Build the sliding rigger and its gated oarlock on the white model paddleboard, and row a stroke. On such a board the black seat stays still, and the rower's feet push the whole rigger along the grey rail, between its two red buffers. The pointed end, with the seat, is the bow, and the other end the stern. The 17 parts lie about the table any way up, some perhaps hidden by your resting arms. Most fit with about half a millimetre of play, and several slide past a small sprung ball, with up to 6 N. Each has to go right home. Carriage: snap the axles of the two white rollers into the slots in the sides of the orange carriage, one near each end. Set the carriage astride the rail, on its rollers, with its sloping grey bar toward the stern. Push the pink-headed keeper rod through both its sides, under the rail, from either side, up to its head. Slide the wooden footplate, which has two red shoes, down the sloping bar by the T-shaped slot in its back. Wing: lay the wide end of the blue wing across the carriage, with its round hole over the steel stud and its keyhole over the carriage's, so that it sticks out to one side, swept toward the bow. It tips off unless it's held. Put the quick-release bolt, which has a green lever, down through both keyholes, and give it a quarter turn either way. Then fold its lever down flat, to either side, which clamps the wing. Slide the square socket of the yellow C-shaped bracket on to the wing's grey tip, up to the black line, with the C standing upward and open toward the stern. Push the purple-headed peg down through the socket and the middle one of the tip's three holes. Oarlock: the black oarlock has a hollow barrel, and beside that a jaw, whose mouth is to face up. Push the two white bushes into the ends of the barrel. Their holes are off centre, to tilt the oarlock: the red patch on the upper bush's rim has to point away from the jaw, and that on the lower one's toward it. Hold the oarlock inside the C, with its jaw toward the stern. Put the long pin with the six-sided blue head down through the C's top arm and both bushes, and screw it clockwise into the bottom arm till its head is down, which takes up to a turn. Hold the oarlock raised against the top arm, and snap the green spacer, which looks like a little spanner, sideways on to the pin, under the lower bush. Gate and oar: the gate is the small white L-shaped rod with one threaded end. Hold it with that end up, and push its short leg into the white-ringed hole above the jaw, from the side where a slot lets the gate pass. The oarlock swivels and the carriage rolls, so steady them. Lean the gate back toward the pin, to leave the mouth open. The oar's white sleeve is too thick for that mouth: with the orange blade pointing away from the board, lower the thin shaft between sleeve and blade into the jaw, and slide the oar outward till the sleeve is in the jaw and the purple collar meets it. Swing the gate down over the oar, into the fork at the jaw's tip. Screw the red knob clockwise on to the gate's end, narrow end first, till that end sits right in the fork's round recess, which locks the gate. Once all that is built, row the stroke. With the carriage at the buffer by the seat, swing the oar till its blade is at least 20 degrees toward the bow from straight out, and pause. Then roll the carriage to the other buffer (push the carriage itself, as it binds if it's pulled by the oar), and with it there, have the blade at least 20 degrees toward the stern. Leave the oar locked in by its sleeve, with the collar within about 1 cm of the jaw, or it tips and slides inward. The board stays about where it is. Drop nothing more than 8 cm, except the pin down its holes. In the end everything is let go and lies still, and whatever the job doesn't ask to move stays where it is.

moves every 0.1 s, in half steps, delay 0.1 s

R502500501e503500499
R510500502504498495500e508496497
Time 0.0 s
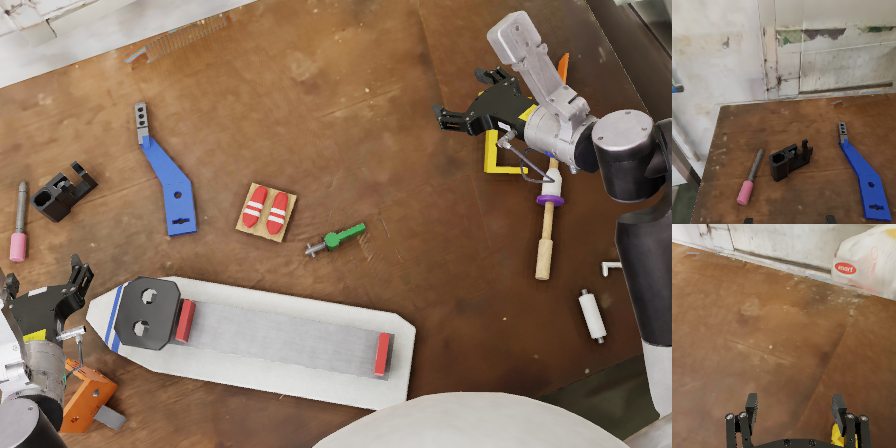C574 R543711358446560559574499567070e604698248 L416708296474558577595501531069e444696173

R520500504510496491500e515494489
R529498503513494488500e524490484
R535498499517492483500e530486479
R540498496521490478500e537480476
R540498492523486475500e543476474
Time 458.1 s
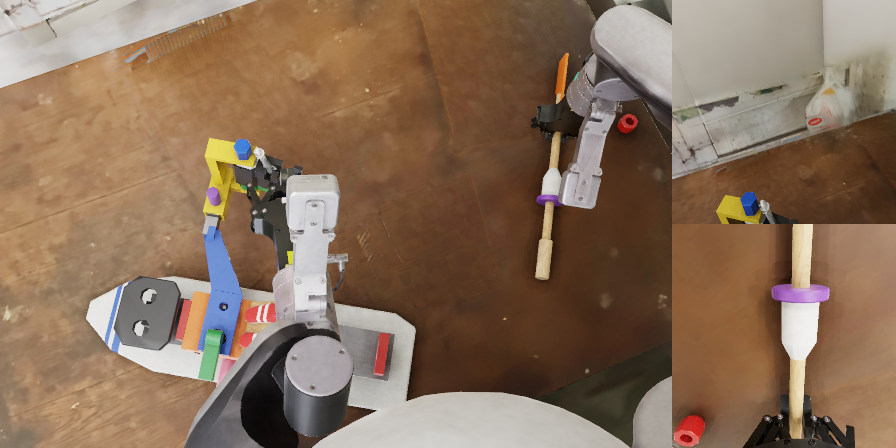C574 R584742355500600507401499516011e624649289 L490686320485538591599512511000e453698211

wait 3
R500488500 L492476499496506499500
R500474500 L486452499492510499500
R495458502 L471442502489514500500
R488448504501500503490 L463450501483518500500
R465448501502502512490 L454466501481520499500
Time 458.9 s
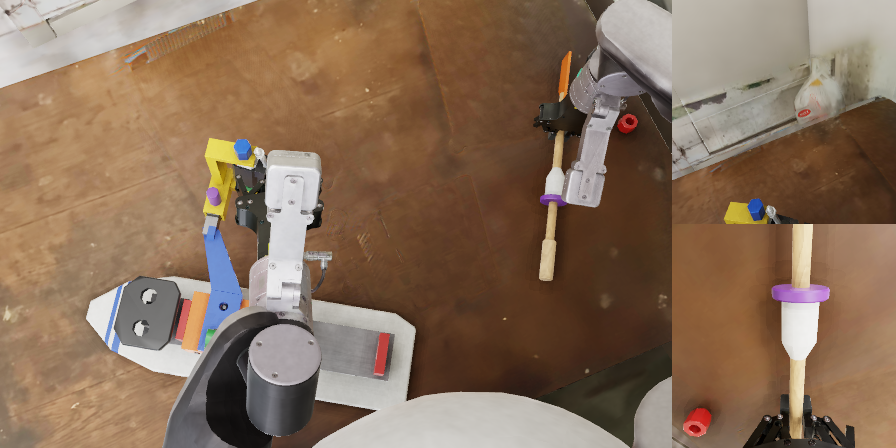C574 R583736354500600505401499516011e625647289 L487679318497549587599511497000e450695215

R448450497502502516490 L444478501481522503500e361418542
R460464497503502510490 L447484505489512506500e390430523
R458466498502502512490 L448486507491508507500
R442462494500502515490 L463496501484516502500
R442462494502502516490 L456494502486514503500e412418500
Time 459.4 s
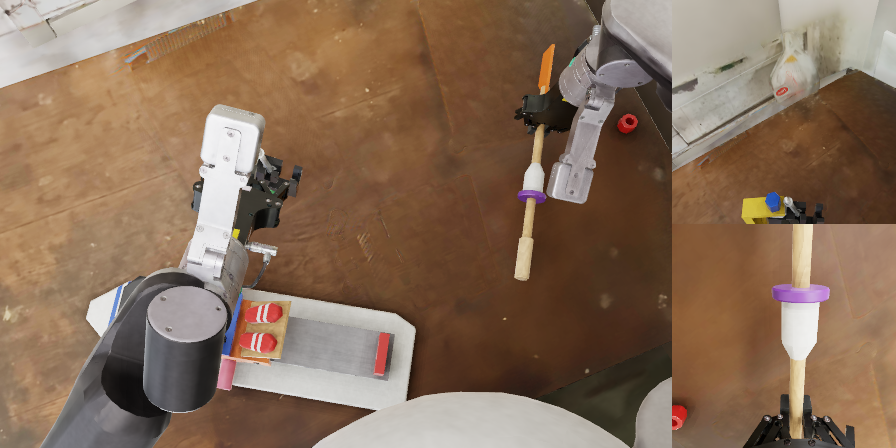C574 R570728352488599505403487519011e626645288 L479677317512563577597509477000e427680221

R440462494502502516490 L454494503486514503500e412404495
R436460492500502517490 L454494501484516502500
R438460493500502515490 L452492502486514503500
R438462493502502516490 L456494502483514504500e441392487
R435460491502500518490 L452496502483516504500e449384488
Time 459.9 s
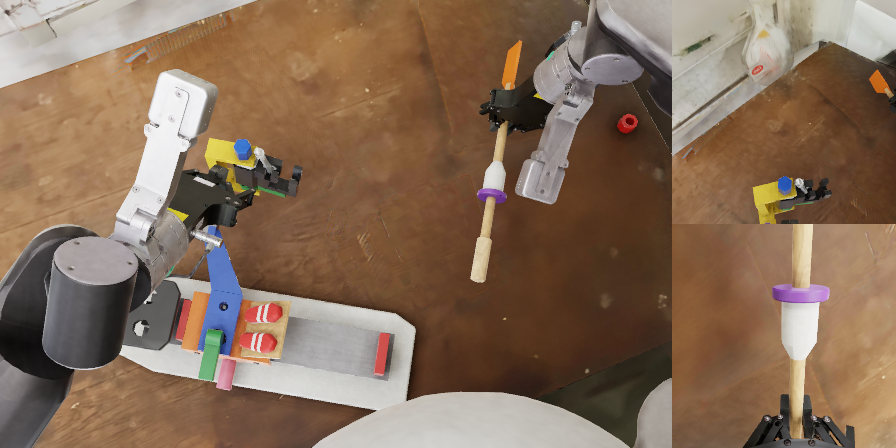C574 R556720349476597505405475521011e626645289 L473678316524573564592504461000e411660220

R436460492502500518490 L451490504488514504500
R436462492502502518490 L456504502488510504500
R435462490502502518490 L465520501488512504500e487446495
R437462490502502518490 L467524502488510502500
R433466491502502518490 L473538502493506502500
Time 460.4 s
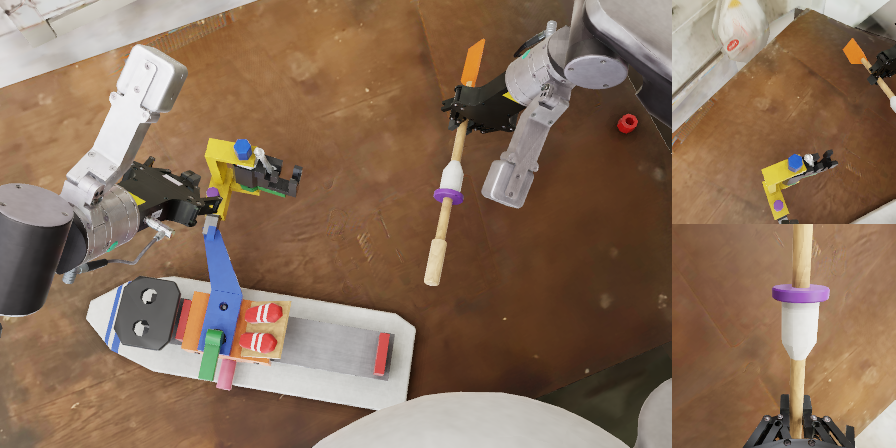C574 R539711345460592506411460523011e625646290 L464682315531582549585499447000e404641218

R429468489502502518490 L481558503496504500500
R432470488500500517490 L486566499494504500500e497476497
R432474488499502519490 L488560497494504500500e496472499
R427476488501502520490 L482546502
R430480485502500518490 L488544502497502501500
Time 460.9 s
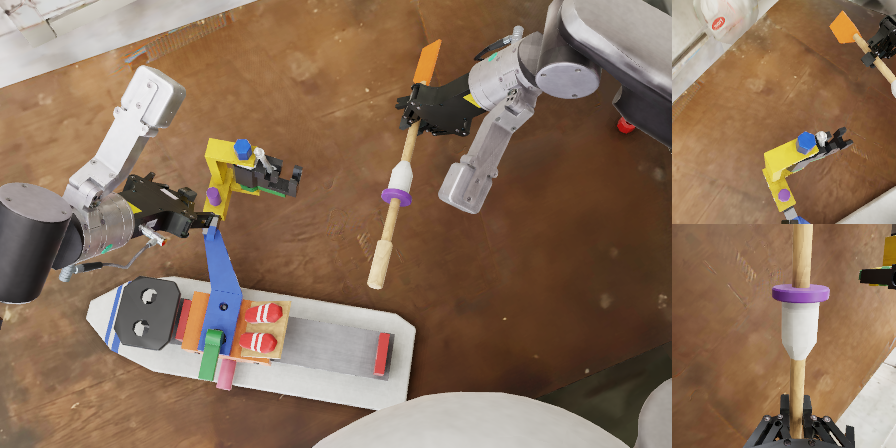C574 R522706342447584507419447525011e622648292 L461696316533583544583497444000e403637217

R430480485501502520490 L494528500
R430480485499502519490 L497508501e499482502
R433482484500502517490 Le499476502
R430480485501502520490 L494494504
R431480484499500519490 L496496505
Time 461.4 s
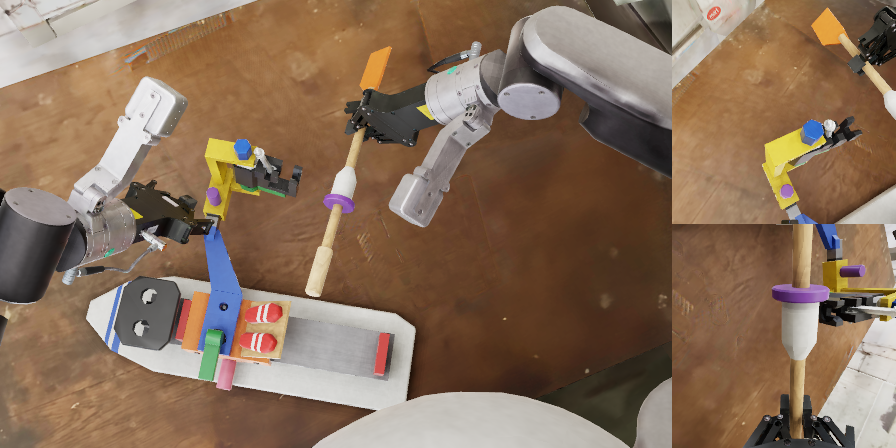C574 R505702338433574509430434527011e618652294 L460700315533584542582496443000e403635218

R437482486500500517490 L499496504
R458486492500502511490 L499496504
R469490492499502508490 L499496504e499480502
R466488493501500509490 L499496504e499476502
R466490493501500509490 L494494504
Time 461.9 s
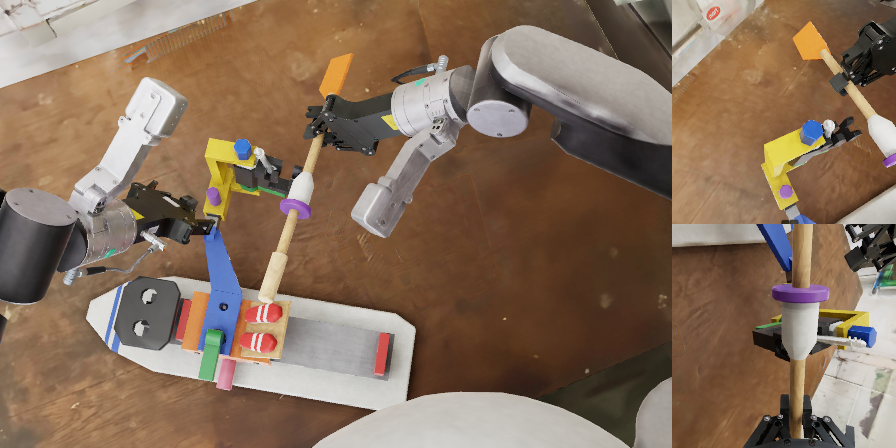C574 R494699336427567509437428528011e614656296 L461700315534584542582496443000e403634218

R472492495501500509490 L496494505
R478494496 L499496504
R484494496500500504490 L499496504
R487494499 L499496504
R487498499 L499496504e501482503
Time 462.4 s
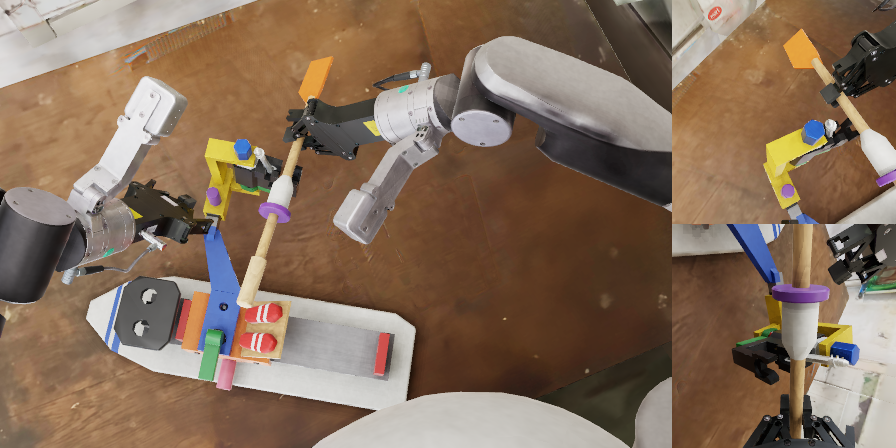C574 R489698335424564509440425528011e612658297 L460700315533584542582496443000e403632218

R487502499500500504490 L499496504e501480503
R488504502 L494496504
R493504502 L497496503
R495498502 L499496502
R499496504 L499498502
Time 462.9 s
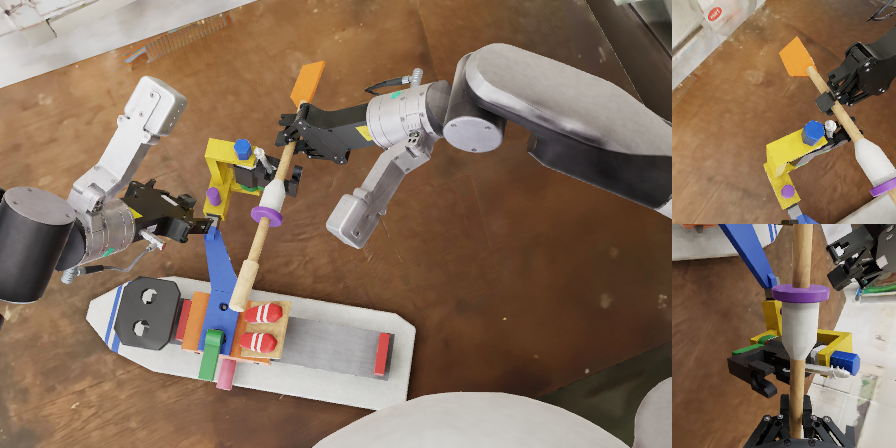C574 R486700334422563509442424528011e611659297 L460700315533584543582496443000e404630218

R499496504
R499496504
R499496504
R499496504
R499496504
R499496502
R499496502
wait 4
R502502501499502502490
R504506500
R508512497496502499490
R508512497
R505516498
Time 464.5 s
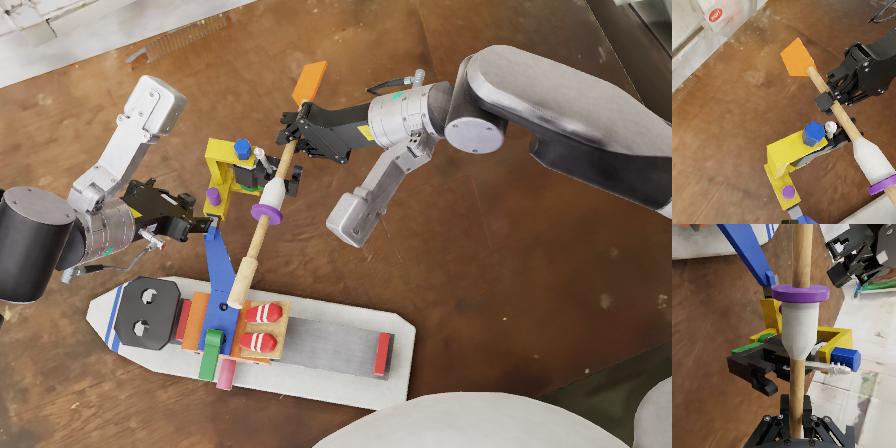C574 R487700334422562510443424530011e612659296 L460700315533584543582496443000e404630218

R501520498
R501522498
R500522496
R499522497
R499522497
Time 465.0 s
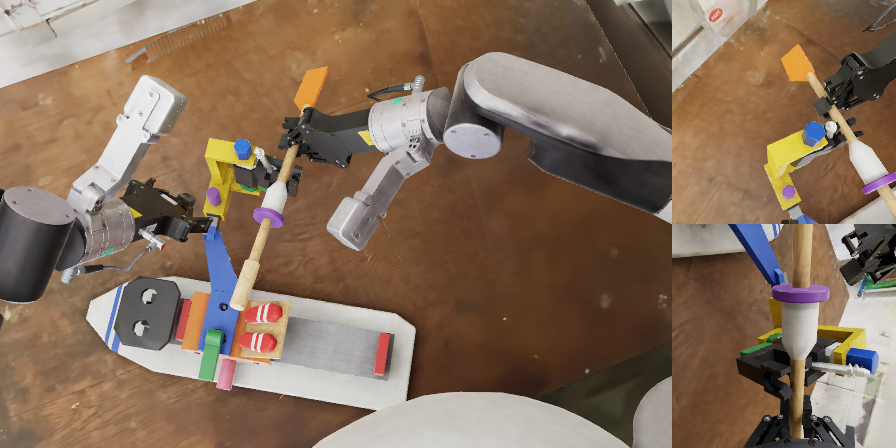C574 R487704335422562510443424530011e611660296 L460700315533584543582496443000e404630218

R499522497
R500522496
R500522496
R499522497
R499522497
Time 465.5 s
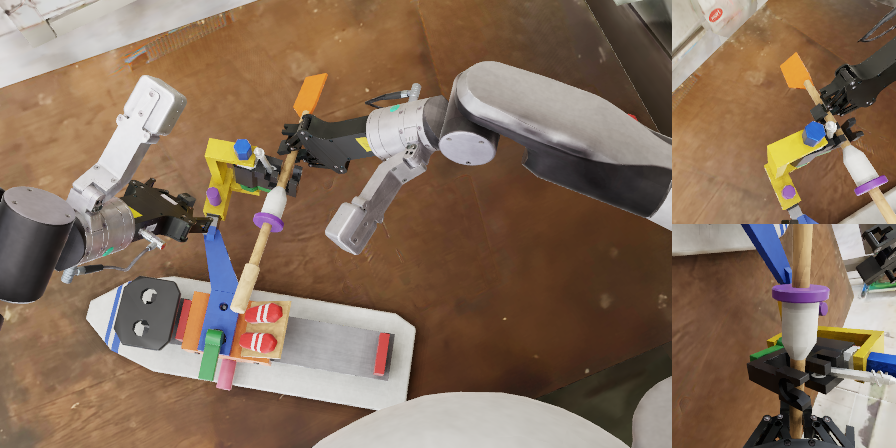C574 R487708334422562510443424530011e611661296 L460700315533584543582496443000e404630218

R499522497
R501516496
R499508502501500498490
R499504508503500497490
R499504508
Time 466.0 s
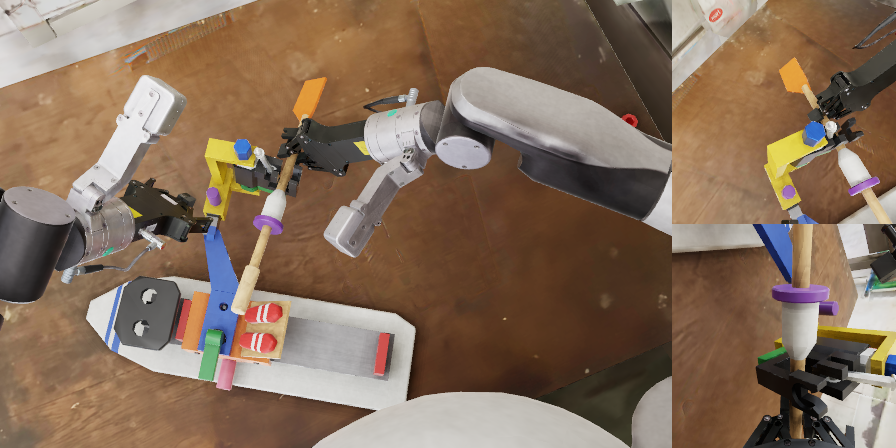C574 R486711335423563511442424529011e610663296 L460700315533584543582496443000e404630218

R499504508505500498490
R498504510505500498490
R498500506
hold
hold
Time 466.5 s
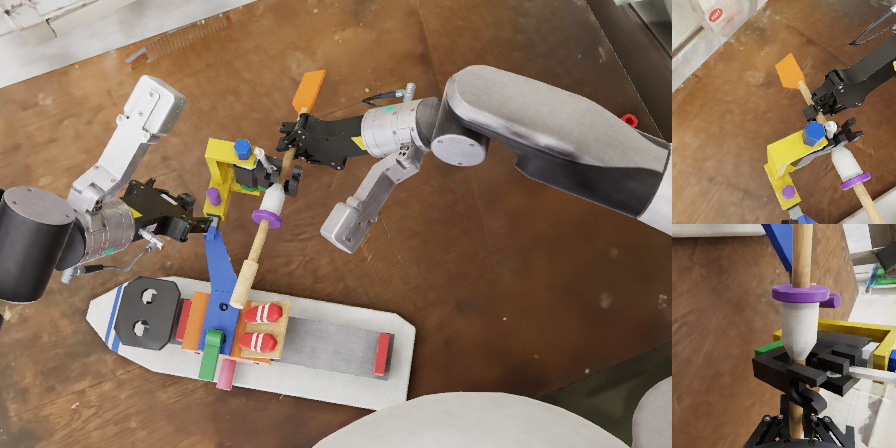C574 R486711337423563513442423527011e609663296 L460700315533584543582496443000e404630218

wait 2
R501502503505500498490
R502500505507500498490
R501496503507500498490
R502496505507502498490
R500496504507500498490
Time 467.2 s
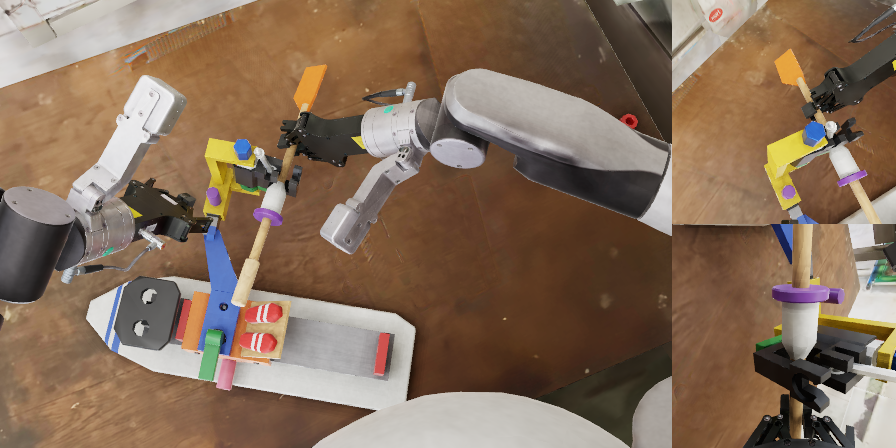C574 R486711338424563516441423524011e609662296 L460700315533584543582496443000e404630218

R502496505507500498490
R502496505507500498490
R502496505507500498490
R502496507
R502498507
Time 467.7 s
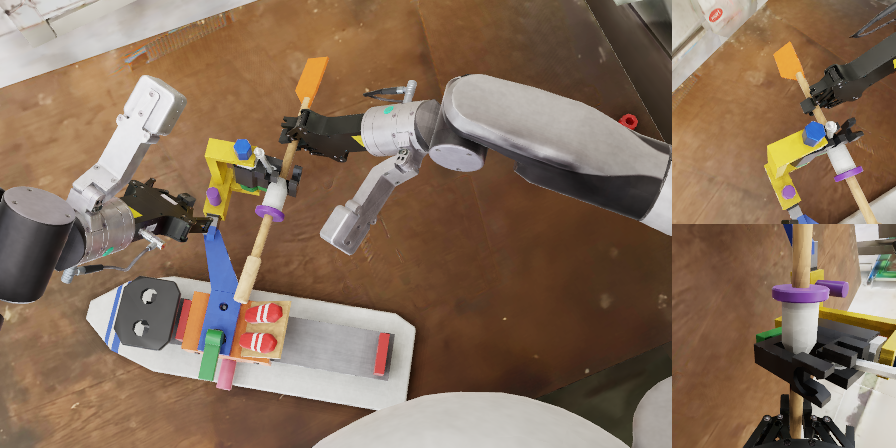C574 R487711340425564520439423519011e609662296 L460700315533584543582496443000e404630218

R503500510
R503500510
R503498510
R502498507
R501498509
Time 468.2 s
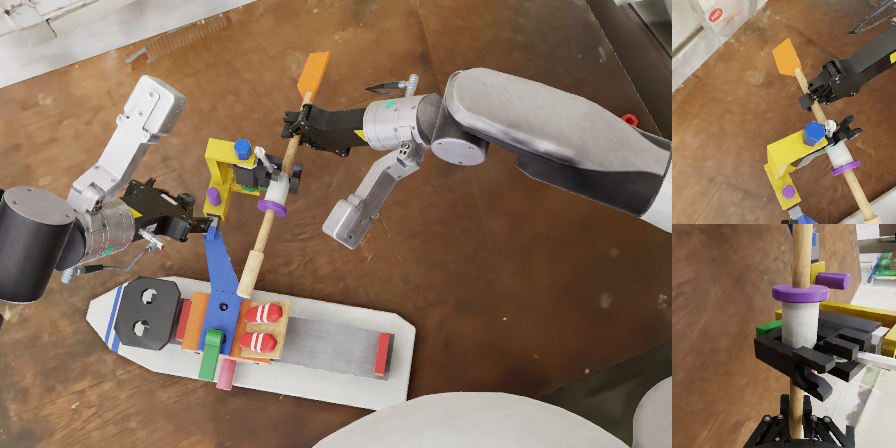C574 R488711342426564520439423519011e609662297 L460700315533584543582496443000e404630218

R503498510
R502498507
hold
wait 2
R498498506
R498498510500496500490
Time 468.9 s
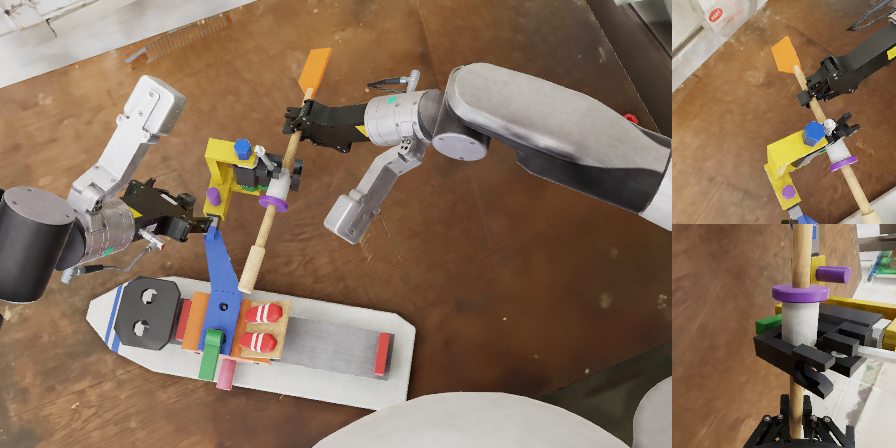C574 R488711344425564520439423519011e609662297 L460700315533584543582496443000e404630218

R498498510500494500490
R497500512500494500490
R496500509
R497500512500496500490
R498502510500494500490
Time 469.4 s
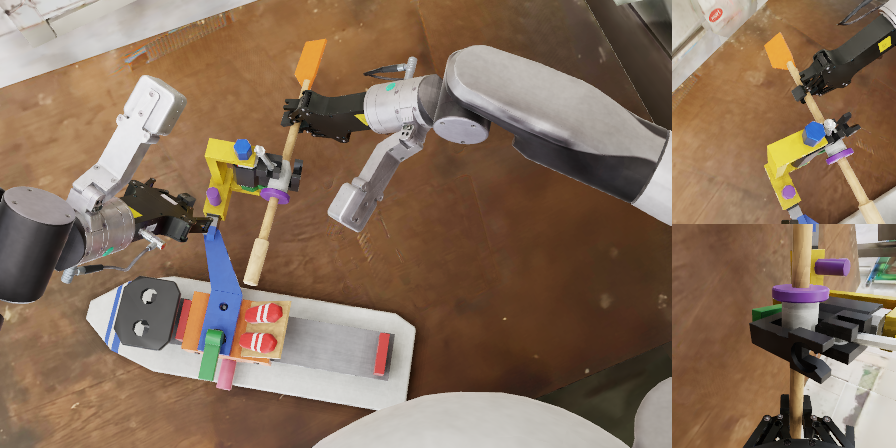C574 R487711346424563516439423516011e607662298 L460700315533584543582496443000e404630218

R498502510500494500490
R496500509500494500490
R497500512500494500490
R497500512500494500490
R497502512500494500490
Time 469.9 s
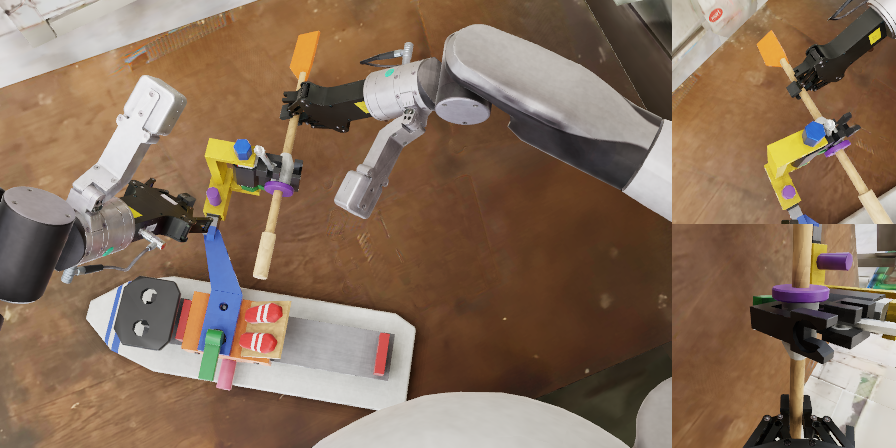C574 R487711349424563511438423512011e605662299 L460700315533584543582496443000e404630218

R498502506
hold
hold
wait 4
R498500499500500500514
R500500500500500500513
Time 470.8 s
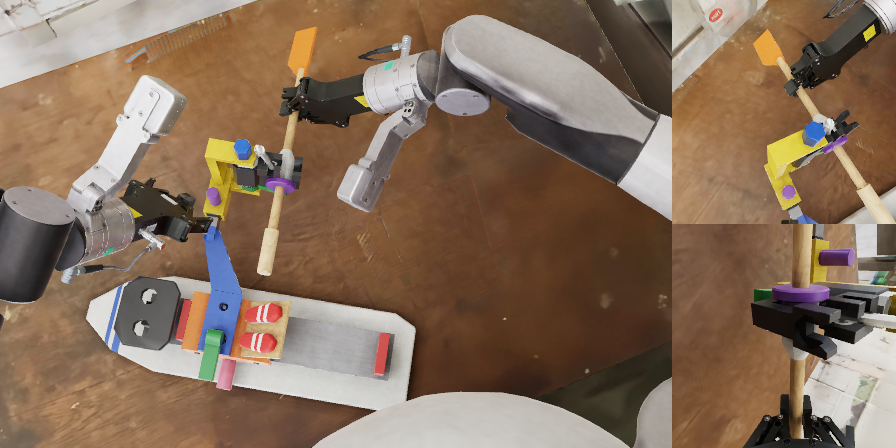C574 R486711350423563510438423511012e604662300 L460700315533584543582496443000e404630218

R500500500500500500510
hold
hold
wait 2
R511494500
R520484497
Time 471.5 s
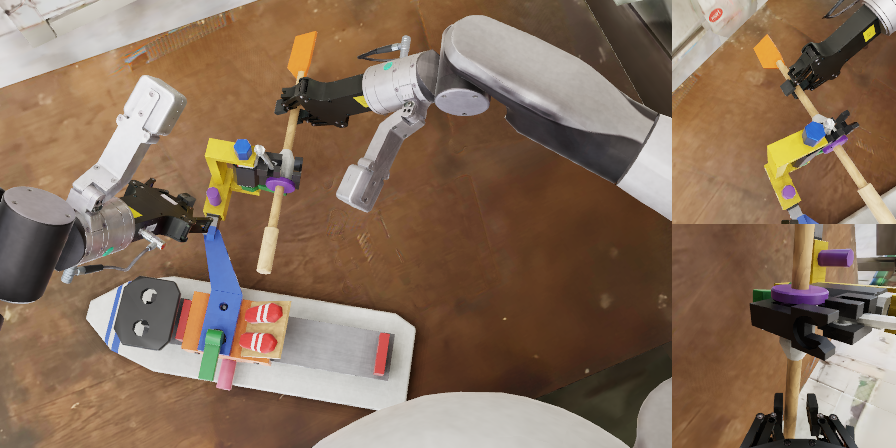C574 R487711350423563510438423511022e604661300 L460700315533584543582496443000e404630218

R529474497
R533470494498502499500
R523464490490506505478
R511460489482510508478
R501460486475512509489
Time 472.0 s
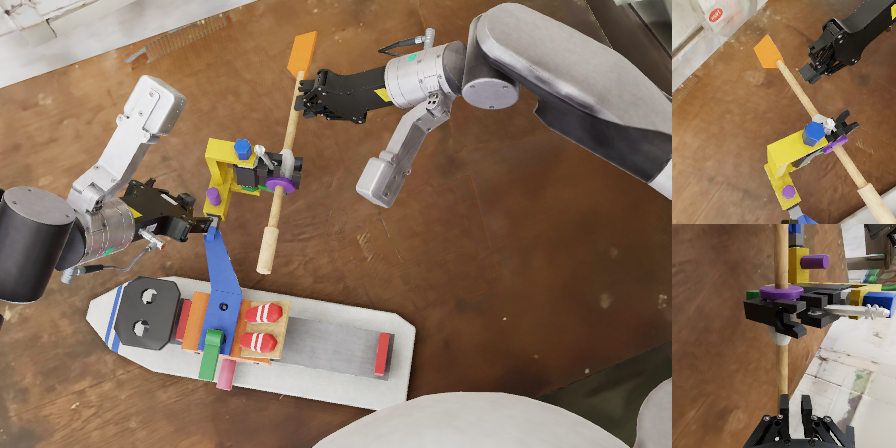C574 R492703348422562509440422518006e610658298 L460700315533584543582496443000e404630218

R494456483470514512500
R491454484469514514500
R491456484469514514500
R492456482470514512500
R492456482470514512500
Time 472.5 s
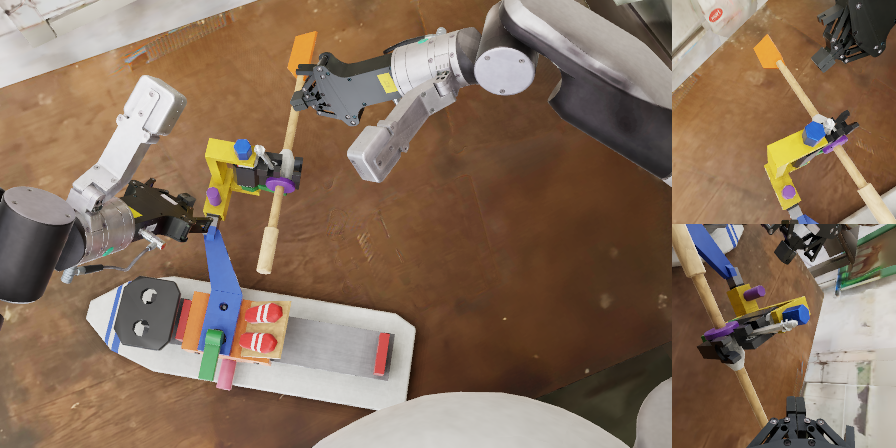C574 R489689343415553503456426550000e612657297 L460700315533584543582496443000e404630218

R492456482470512512500
R492458482470512512500e503510493
R490460481469514514500e504514491
R489468479467514513500
R489486479467514513500
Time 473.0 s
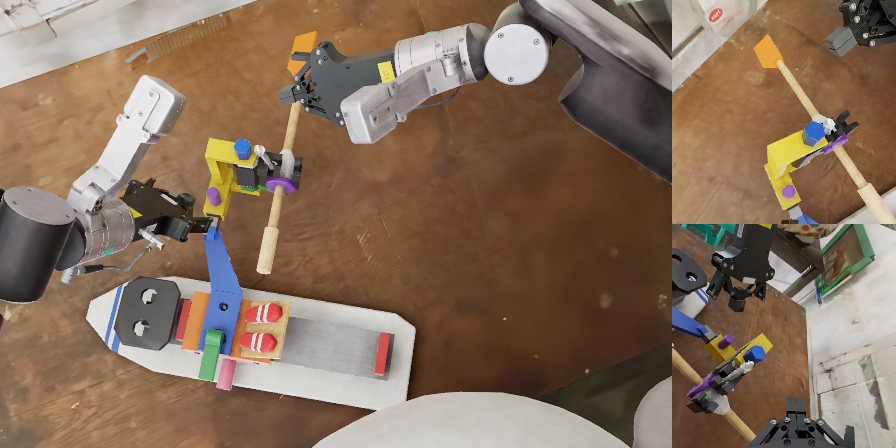C574 R486678338409542500472440575000e613659295 L460700315533584543582496443000e404630218

R490498481469514514500
R493512480468514511500
R492514482468514511500
R490516481469512514500
R489516479469512514500
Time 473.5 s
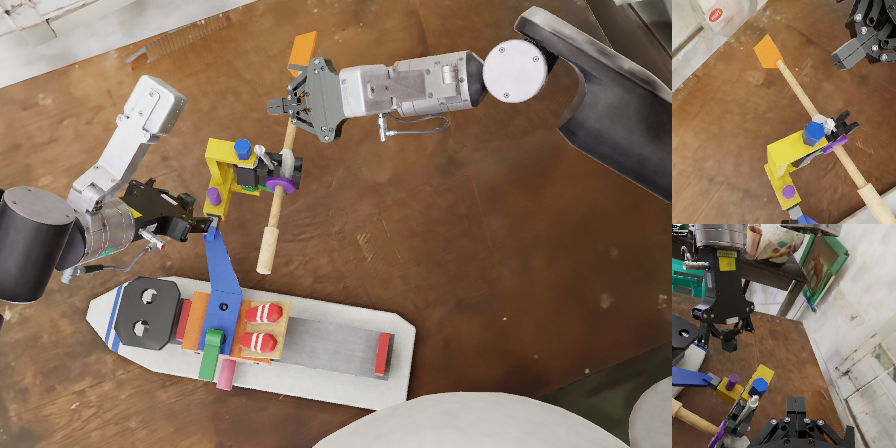C574 R484678335405530502490462592000e615662292 L460700315533584543582496443000e404630218

R489518479467514513500
R491516479468512511500
R494512483481506505500
R494508487485506505500
R494506489482508508500
